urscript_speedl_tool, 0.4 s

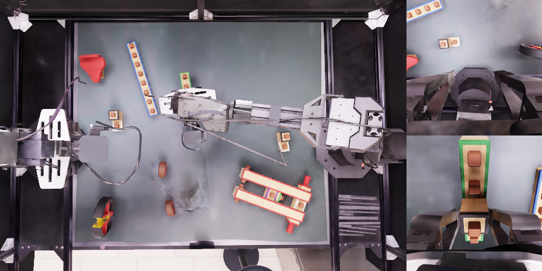R -40 764 150, -4 96 26, -99 0 -15, 31. L -281 585 -3, 0 100 0, 1 0 -100, 54. Camera 846, 1 100 4, 100 -1 0

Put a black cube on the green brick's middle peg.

speedl(in_tool([-0.004, -0.005, 0.013, 0.00, 0.00, 0.00]), a=5) # right
rq_move(255) # right
speedl(in_tool([0.000, 0.000, 0.000, 0.00, 0.00, 0.00]), a=5) # left
rq_move(0) # left
